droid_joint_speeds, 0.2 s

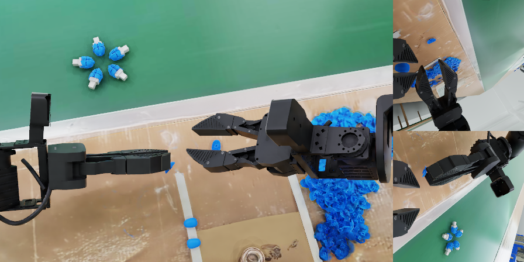R joints -66 -67 100 -128 -60 9 -2, 388 -19 91, 36 77 -53, 91 -42 2, 34. L joints -65 62 -96 -99 101 24 -40, 369 47 92, -4 -96 -28, -53 -22 82, 16. Camera 151 31 768, 35 -7 -93, -19 -98 0

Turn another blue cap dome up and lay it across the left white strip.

[-0.40, 0.12, -0.11, -0.08, -0.43, 0.89, 0.03, 0.69, 0.10, 0.01, 0.25, -0.21, -0.65, 0.03, 0.13, 0.92]
